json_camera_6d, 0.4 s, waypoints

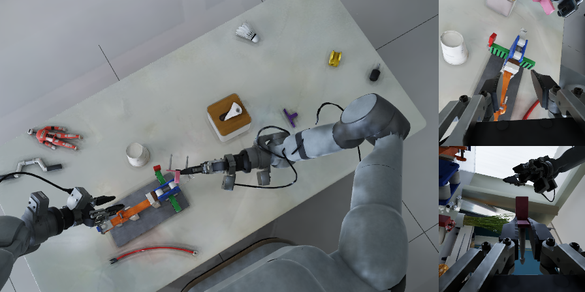R -100 72 1156, -96 15 -23, 23 -5 -97, 16. L -279 155 1130, 63 -13 76, 72 47 -51, 36. Camera 1365, 0 -24 -97
{"right": {"position": [-0.100, 0.072, 1.156], "rotation": [0.157, 0.987, -0.019, 0.229, -0.055, -0.972], "gripper": 0.016}, "left": {"position": [-0.279, 0.155, 1.130], "rotation": [0.294, -0.871, -0.395, 0.717, 0.474, -0.511], "gripper": 0.036}}

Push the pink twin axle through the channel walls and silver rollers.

{"right": {"position": [-0.103, 0.070, 1.153], "rotation": [0.153, 0.988, -0.017, 0.234, -0.053, -0.971], "gripper": 0.000}, "left": {"position": [-0.238, 0.141, 1.130], "rotation": [-0.102, -0.946, -0.308, 0.608, 0.186, -0.772], "gripper": 0.034}}
